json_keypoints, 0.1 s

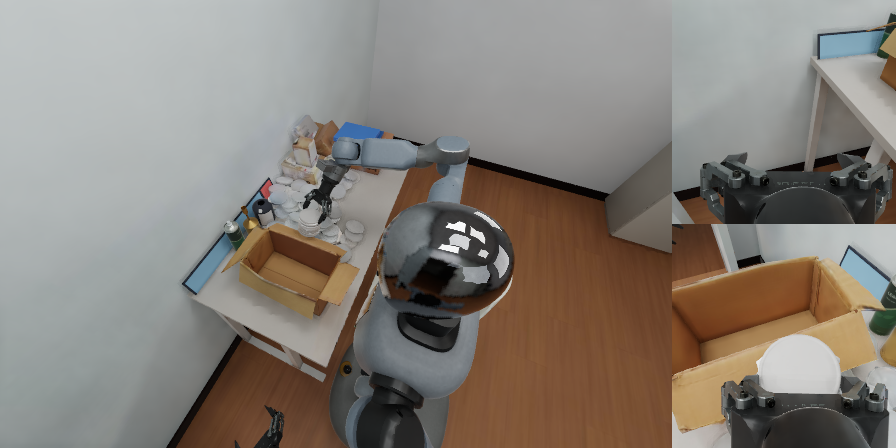R 438 -329 208, 23 59 -77, 92 -40 -3, 85. L 306 318 113, 78 -23 -57, -28 -96 1, 103. Camera 78 240 1071, 24 -55 -80, -92 -40 0
{"right": {"points": [409.7, -400.8, 300.1, 389.5, -308.5, 209.4, 486.0, -350.4, 206.3]}, "left": {"points": [211.7, 346.3, 181.8, 288.3, 259.0, 113.3, 323.1, 377.2, 112.3]}}

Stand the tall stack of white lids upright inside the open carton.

{"right": {"points": [426.6, -310.1, 368.3, 403.3, -230.3, 272.6, 482.7, -248.8, 272.7]}}
